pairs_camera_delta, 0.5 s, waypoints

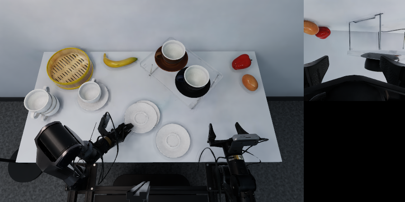R 291 103 753, -2 -76 64, -100 5 2, 99. L -104 124 862, 57 -34 75, -39 69 61, 24. Camera 881, 0 -37 -93

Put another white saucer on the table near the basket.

R: position x=+0 y=+0 z=+0 rotation rx=+0.0 ry=+0.1 rz=-0.1 grip=+1 | L: position x=+2 y=-1 z=-1 rotation rx=+0.3 ry=+0.4 rz=+0.2 grip=-3
